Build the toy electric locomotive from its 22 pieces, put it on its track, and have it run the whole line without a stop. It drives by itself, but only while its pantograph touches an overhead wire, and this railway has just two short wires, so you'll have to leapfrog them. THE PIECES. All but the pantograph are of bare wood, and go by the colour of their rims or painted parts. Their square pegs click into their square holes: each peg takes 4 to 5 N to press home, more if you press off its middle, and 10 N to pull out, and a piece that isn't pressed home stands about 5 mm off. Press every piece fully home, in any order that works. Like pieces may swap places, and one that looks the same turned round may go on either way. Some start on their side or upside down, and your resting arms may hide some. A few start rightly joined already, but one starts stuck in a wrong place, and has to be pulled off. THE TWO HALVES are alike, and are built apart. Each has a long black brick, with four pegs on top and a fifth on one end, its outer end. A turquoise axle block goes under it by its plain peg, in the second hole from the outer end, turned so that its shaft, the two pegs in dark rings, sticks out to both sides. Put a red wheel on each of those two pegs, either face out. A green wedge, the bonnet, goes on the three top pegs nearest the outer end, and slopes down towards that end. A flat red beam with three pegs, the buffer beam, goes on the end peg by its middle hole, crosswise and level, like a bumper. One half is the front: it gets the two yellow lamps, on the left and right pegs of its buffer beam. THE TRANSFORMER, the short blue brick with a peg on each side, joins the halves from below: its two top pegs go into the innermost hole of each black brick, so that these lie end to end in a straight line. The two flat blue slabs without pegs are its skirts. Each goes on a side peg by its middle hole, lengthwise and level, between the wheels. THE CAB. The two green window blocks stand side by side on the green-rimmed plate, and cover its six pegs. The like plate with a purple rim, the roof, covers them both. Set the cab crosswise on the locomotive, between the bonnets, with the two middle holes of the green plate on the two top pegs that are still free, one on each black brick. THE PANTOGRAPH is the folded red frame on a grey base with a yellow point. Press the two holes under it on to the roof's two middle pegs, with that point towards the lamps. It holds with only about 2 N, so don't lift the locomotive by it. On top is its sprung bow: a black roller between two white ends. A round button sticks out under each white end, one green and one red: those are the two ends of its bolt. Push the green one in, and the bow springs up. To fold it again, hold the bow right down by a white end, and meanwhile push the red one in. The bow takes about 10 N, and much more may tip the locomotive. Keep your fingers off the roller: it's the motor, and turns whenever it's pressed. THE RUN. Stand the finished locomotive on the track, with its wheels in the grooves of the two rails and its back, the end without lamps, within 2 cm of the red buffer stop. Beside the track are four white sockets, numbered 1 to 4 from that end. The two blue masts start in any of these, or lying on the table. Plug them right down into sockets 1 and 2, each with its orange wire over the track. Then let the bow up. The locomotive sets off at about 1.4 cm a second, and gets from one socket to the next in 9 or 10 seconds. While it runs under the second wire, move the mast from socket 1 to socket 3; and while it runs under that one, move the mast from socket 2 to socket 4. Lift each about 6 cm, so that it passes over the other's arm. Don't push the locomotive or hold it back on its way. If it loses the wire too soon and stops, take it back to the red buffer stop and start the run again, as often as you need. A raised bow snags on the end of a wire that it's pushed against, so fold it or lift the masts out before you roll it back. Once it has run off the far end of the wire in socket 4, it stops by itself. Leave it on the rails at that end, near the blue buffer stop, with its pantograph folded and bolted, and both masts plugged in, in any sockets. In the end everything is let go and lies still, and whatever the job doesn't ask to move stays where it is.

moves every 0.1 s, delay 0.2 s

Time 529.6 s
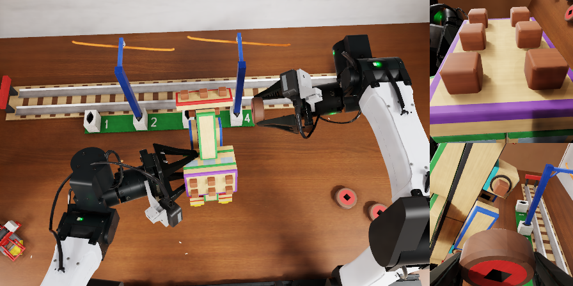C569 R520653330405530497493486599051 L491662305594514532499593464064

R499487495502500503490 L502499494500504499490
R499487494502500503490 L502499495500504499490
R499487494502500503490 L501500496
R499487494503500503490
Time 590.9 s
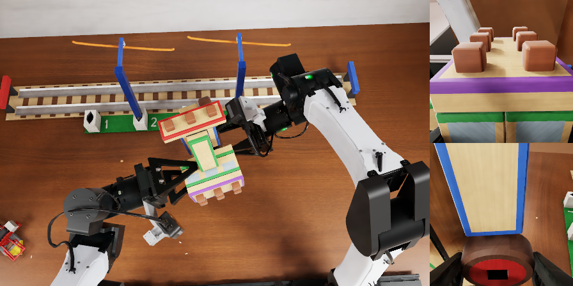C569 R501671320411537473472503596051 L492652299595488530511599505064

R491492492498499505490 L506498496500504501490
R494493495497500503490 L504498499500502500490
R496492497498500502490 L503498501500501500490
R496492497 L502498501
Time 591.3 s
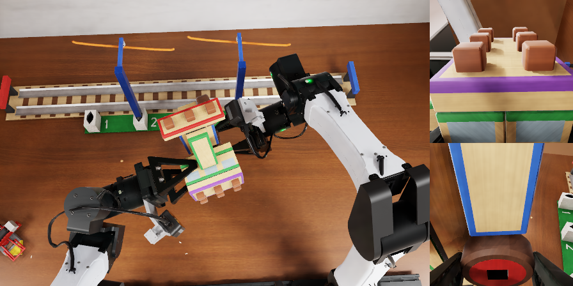C569 R500671321411538475473499596051 L492653300594488531511599505063

R498493500499501501490 L501499503499499499490
R500494501499501500490 L499499505499498499490
R502495503500502500490 L498500508498496499490
R504496505501503499490 L496501510498495499490
R505496506501503498490 L496501511498494499490
R505496505500503499490 L496501510498495499490
R504496504 L496501509498495499490
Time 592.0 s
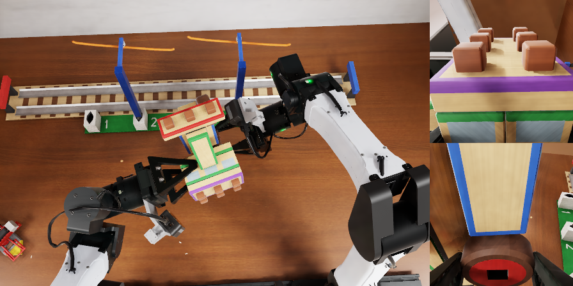C569 R500671321411538475473499596051 L492653300594488532511599505063

R503496503 L497501509498495499490
R503496503 L497501509498495499490
R503496503 L497501509498495499490
R503496503 L496501509498495499490
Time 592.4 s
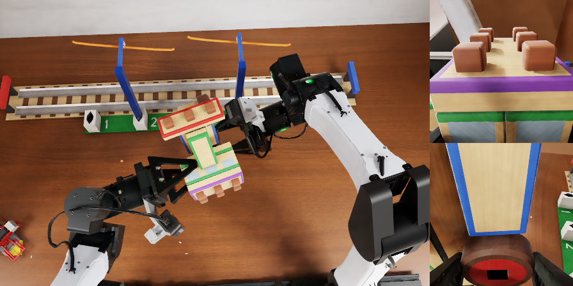C569 R500671321411538476473500596051 L492653300594488532511599505063

R503496503 L496501509498495499490
R503496503 L497501509498495499490
R503496503 L497501509498496499490
R503497502 L497501509498495499490
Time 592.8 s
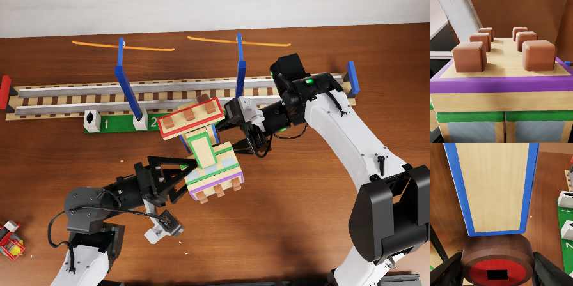C569 R500671321411538476474500597051 L492653300594488532511599505063

R503497503 L497501509498495499490
R503497503 L497501509498496499490
R503497503 L496501509498495499490
R503497502 L497501509498495499490
R503497503 L497501509498496499490
R502497502 L497501509498495499490
R502497502 L497502509498496499490
R502497502 L497502509498496499490
R502497502 L497502509498496499490
R502499502 L497502509497496499490
R502499502 L497503509497496499490
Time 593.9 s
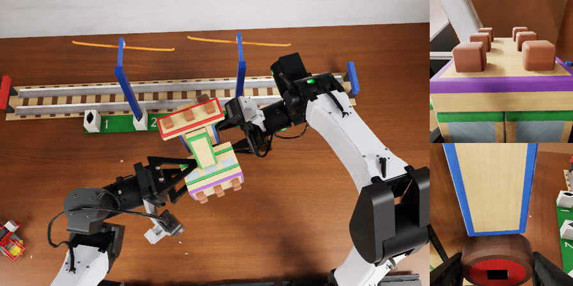C569 R501671321411538476475500597051 L492652300594488532511599506063

R502499502 L497503509497495499490
R502499502 L497503509497495499490
R502499502 L497503509497495499490
R502499502 L497503509497495499490
R502499502 L497503510497495499490
R502499502 L497503509497496499490
R501499502 L497502508498496500490
R501499502 L497502508498496500490
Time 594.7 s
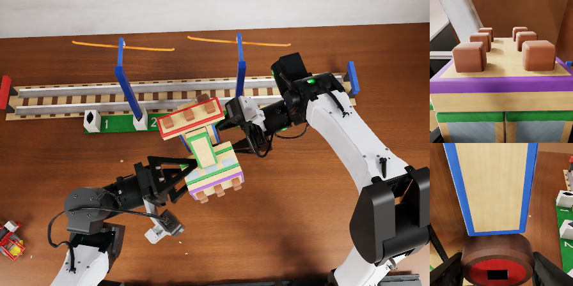C569 R501671321411538477475500597051 L492652300594488532511599505063

R501499502 L497502508498496499490
R501498502 L497502508498496499490
R501498502 L497502508498496499490
R495497497499495501490 L500500503499499500490
R490495493497490503490 L503498498501502500490
R482493490498487507490 L505496494502504501490
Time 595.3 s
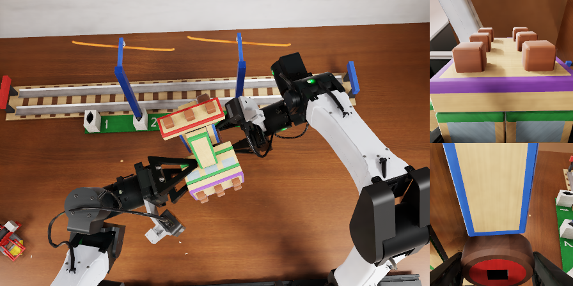C569 R501671321411539476475501597051 L492653300594488532511599505063

R474492488500486511490 L507495491502506501490
R473492487500488512490 L507495490503507501490
R472490485499489512490 L508494489504508501490
R471490481499492511490 L510494486504510502490
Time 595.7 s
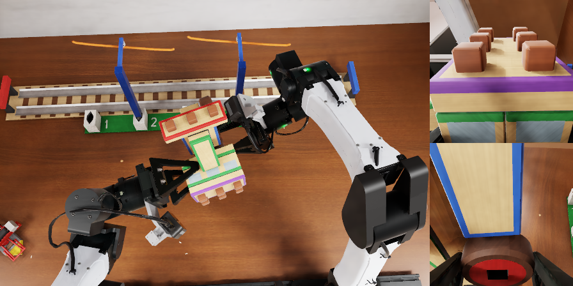C569 R501670320413539470469505595051 L493652299594487531511599506063

R469492477498494509490 L512494484503512502490
R474493477495495510490 L510495486503510502490
R479492476490495510490 L510496485503511502490
R475491476488491513490 L512494483503512502490
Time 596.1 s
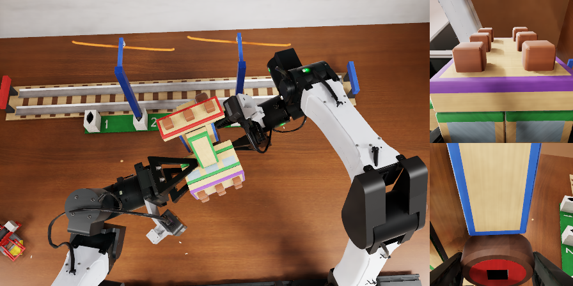C569 R500670322412538472469498595051 L492652300593487533511599507063

R472489475488488516490 L513493481504514502490
R473490481490487514490 L511494484504511502490
R473490488496486512490 L508494490503508501490
R469489487500487510490 L509493489504508501490
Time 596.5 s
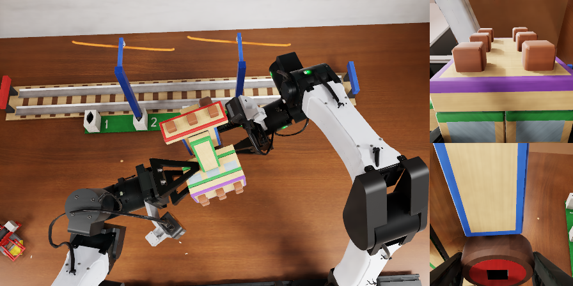C569 R501670320412536469469505595051 L493652299595488530511599506063

R466488484503488509490 L510492486504510501490
R470490483503492505490 L509494488503509502490
R474493483501495503490 L508496490502508502490
R474491478498497505490 L510494487503510502490
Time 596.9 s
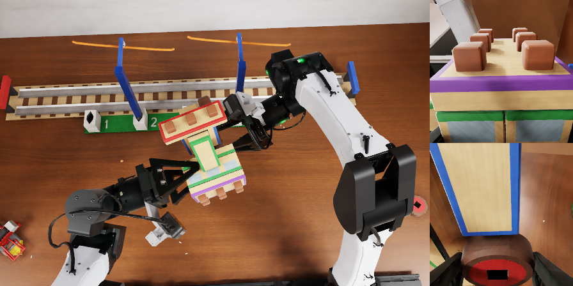C569 R500670321414537465464504593051 L493652299594487530511599507064

R475489472494498507490 L513492480504514502490
R477490474491496508490 L511493482503513502490
R479491478489493509490 L509495485502511502490
R483494483491493508490 L507497490501508501490
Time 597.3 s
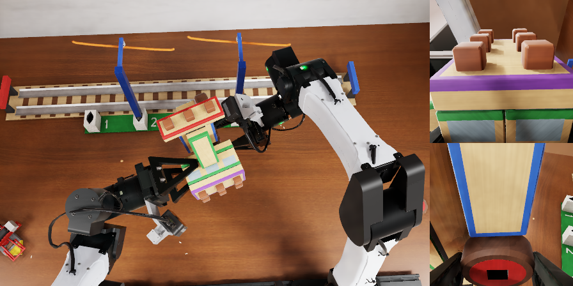C569 R500670322413540471467497594051 L493652300594487533511599507064

R485495490495494507490 L504498494500505501490
R486496495498495507490 L502499499500503500490
R486497495498496506490 L502499499
R488498497498497505490 L501501501499502500490
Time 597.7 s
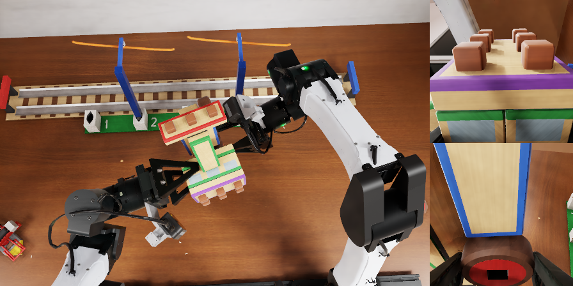C569 R501670320413539469467502594051 L493652299595487530511599507064

R490500498498497504490 L500502502498500501490
R493501499499498503490 L499503503
R494502502499498503490 L498503504498499500490
R496502503499499502490 L497503505498498500490
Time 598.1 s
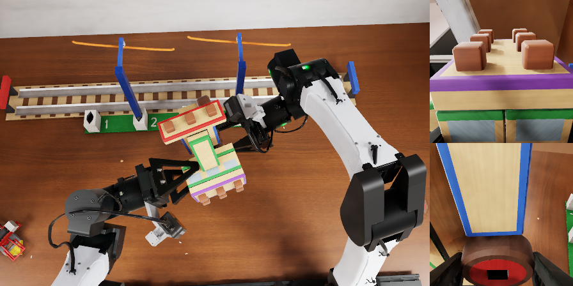C569 R501669321413539469467502594051 L493652299594487530511599507064

R496502503 L497504505
R495502502 L497504505
R495502502 L497504505
R495502502 L497504505
R495502502 L497504505
R495502502 L497504505
R495502502 L497503504
R496501501 L498503503
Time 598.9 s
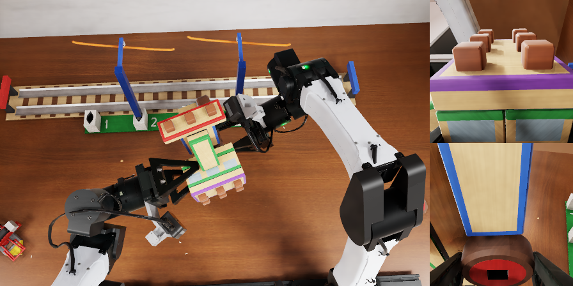C569 R501670321413539469467502594051 L493652299594487531511599507063

R497500499 L499502502
R497500499 L499502501
R497500499 L499502501
R498500499 L499502501
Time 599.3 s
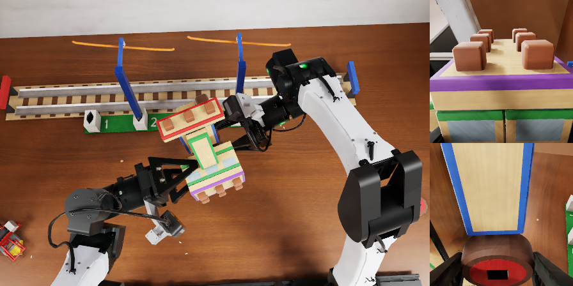C569 R500670321413538468466501594051 L492652300594487532511599506063

R498500499 L499502501
R498500499 L499502501
R497500499 L499502501
R498500499 L499502501
R498500499 L499502501
R498500499 L500502501
R494498495499498501490 L502500498500502500490
R490495492498496502490 L504497495502503501490
R484492487497494505490 L508495490503506501490
R478489482496492507490 L511492486505509501490
R476487480496492509490 L512490484506510501490
R473486477496492510490 L513489482506511501490
R474486476496495511490 L515489480507513502490
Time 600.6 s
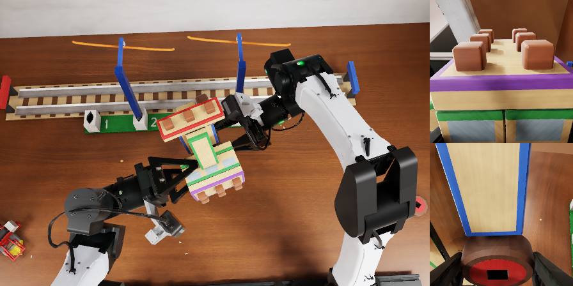C569 R500670321414537466465504593051 L492652300594487532511599506063

R475486474495498512490 L516487477507514502490
R477486473492496513490 L515488479507513502490
R479484473488492512490 L514488479507513501490
R476483476489489511490 L515486477508514501490
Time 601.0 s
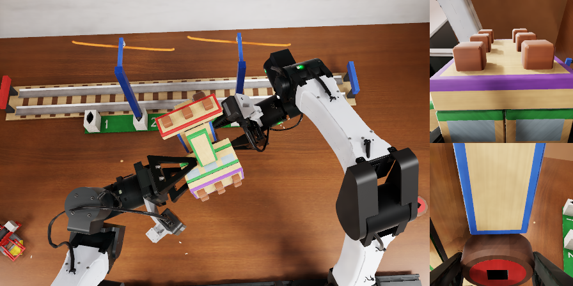C569 R499671322412536469466498594051 L492653301593488534511599505063

R471483482495486512490 L516485479508513501490
R471484483500487509490 L513487483507510501490
R471485483505489506490 L511489487506508501490
R473485479506493504490 L513487483507511501490
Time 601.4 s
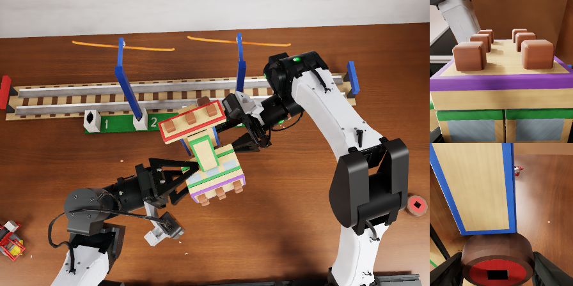C569 R500671321414534461462510592051 L493652299595488530511599506063

R474486476503496501490 L516487479508514501490
R478485472499500502490 L515488480507513501490
R480485469494502503490 L513489480506512502490
R480487467489501507490 L516489476506515502490
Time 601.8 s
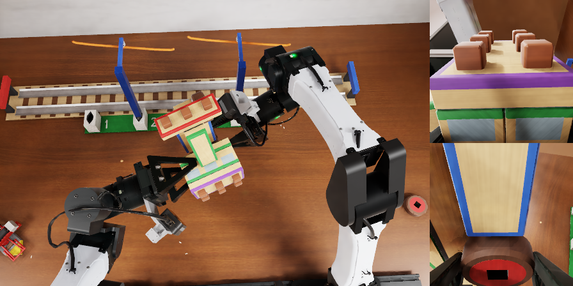C569 R498670323415539464460499592051 L492652301593487534511599507063

R481487468486499510490 L518487473507517502490
R479487471486494509490 L516489477506514502490
R477486474487490508490 L514489482506512501490
R482487483492491507490 L510491487504508501490
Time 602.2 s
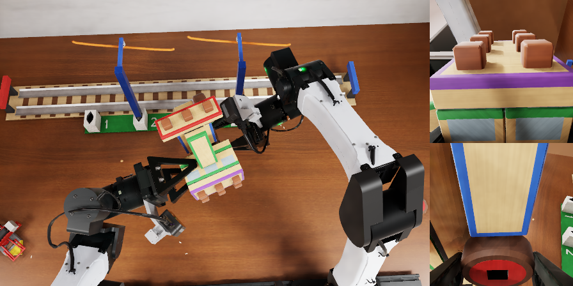C569 R499670322413539470467498594051 L492652300594488532511599507063

R484489490499494508490 L507493493503504500490
R488491492502496507490 L506494495503503500490
R489491492501497506490 L506494495503503500490
R492492494501498505490 L504495497502502500490
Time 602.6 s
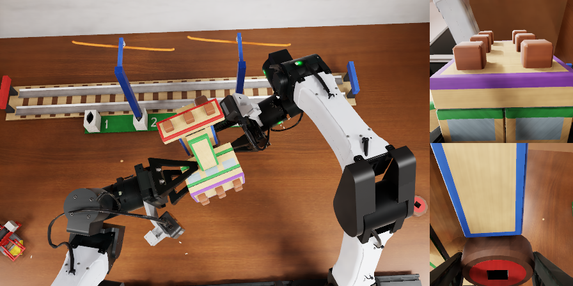C569 R499671321414538465464505593051 L492652299595488530511599506063

R494493495500498504490 L503496498
R496493497501499503490 L502496499502501500490
R498494498 L502497499501501500490
R500496500501500501490 L501498501501500500490
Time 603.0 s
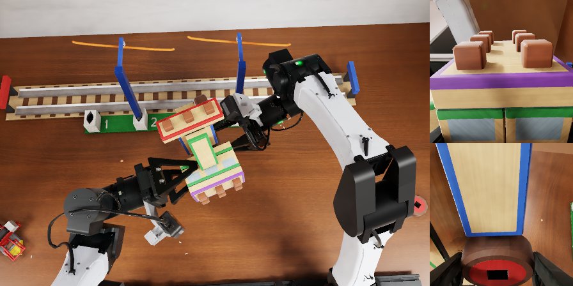C569 R499670321414538465464503593051 L492652299594488531511599506063

R502497502501501501490 L500499502500499499490
R501497501 L500499502
R500497500
R500497500
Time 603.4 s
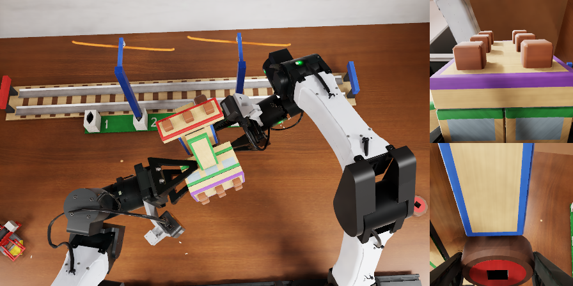C569 R499670321414538465464502593051 L492652300594488531511599506063

R500497500
R500496500
R500496500
R500497499
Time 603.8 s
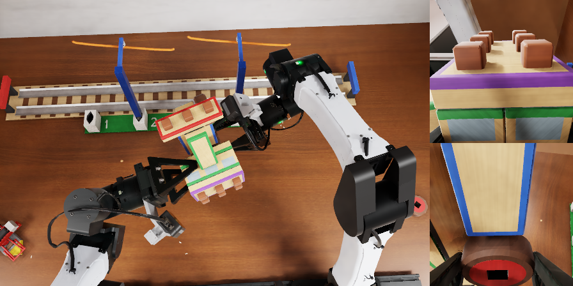C569 R499670321414538465464502593051 L492652300594487531511599506063

R500497499
R500497499
R500497499
R500497499
R500497499
R500497499
R500497499
R500497499500500500519
R500497499500500500519
R500497499500500500516
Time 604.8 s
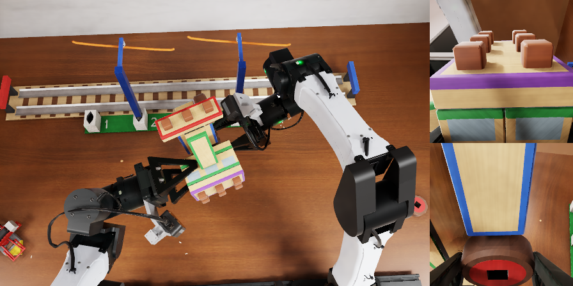C569 R500670321414538466464502593051 L492652300594487531512599506063

R500498499 L502499496
R500498499 L502499494502503501490
R500498499 L502498494502503501490
R500498499 L502498494502503501490
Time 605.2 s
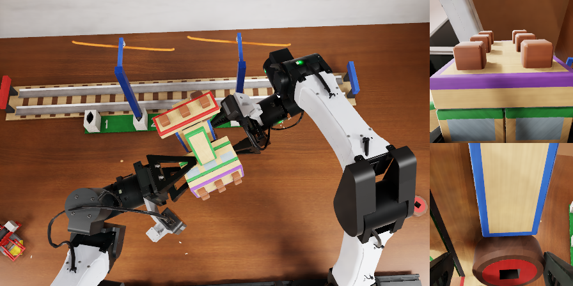C569 R499670321414537466464502593068 L492652301593487535512599505063

R500498499 L502499494502503501490
R500498499 L502498494502503501490
R500498499 L502498494502503501490
L502498494502503501490
L502498494502503501490
L502498494502503501490
L502498494502503501490
L502498495501503501490
L502498495
L502497496
L501496495502502500490
